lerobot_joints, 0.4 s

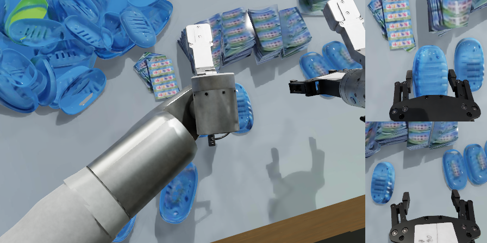R joints 55 72 -71 -115 112 29 -50, 473 -290 117, 61 0 -79, 0 -100 0, 69. L joints -58 0 74 -71 -111 32 72, 514 -84 57, 49 -8 -87, -17 -99 0, 59. Camera 119 64 816, 44 -13 -89, -28 -96 0
{"right_j1.pos": 55.3, "right_j2.pos": 72.3, "right_j3.pos": -71.0, "right_j4.pos": -115.0, "right_j5.pos": 112.3, "right_j6.pos": 29.1, "right_j7.pos": -49.9, "right_grip.pos": 99, "left_j1.pos": -58.2, "left_j2.pos": -0.1, "left_j3.pos": 74.3, "left_j4.pos": -70.7, "left_j5.pos": -111.2, "left_j6.pos": 32.2, "left_j7.pos": 72.0, "left_grip.pos": 84}

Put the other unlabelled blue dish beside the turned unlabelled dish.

{"right_j1.pos": 55.3, "right_j2.pos": 73.0, "right_j3.pos": -71.1, "right_j4.pos": -115.1, "right_j5.pos": 111.8, "right_j6.pos": 29.4, "right_j7.pos": -48.8, "right_grip.pos": 100, "left_j1.pos": -59.8, "left_j2.pos": -1.2, "left_j3.pos": 76.7, "left_j4.pos": -69.2, "left_j5.pos": -113.0, "left_j6.pos": 29.7, "left_j7.pos": 71.7, "left_grip.pos": 25}
